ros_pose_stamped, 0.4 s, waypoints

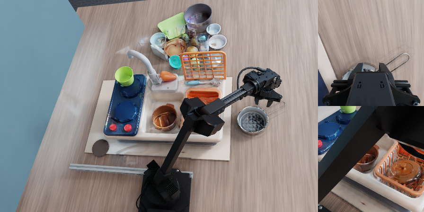R 312 -300 56, 4 7 -100, -23 -97 -8, 29. Camera -206 -242 976, 47 27 -84, 12 -96 -25
pose: {position: {x: 0.3121, y: -0.3004, z: 0.0561}, orientation: {x: -0.992, y: 0.116, z: -0.014, w: 0.038}}
gripper: {position: 0.0293}

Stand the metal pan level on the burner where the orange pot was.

pose: {position: {x: 0.2607, y: -0.3098, z: 0.0489}, orientation: {x: -0.998, y: 0.035, z: -0.004, w: 0.048}}
gripper: {position: 0.0282}
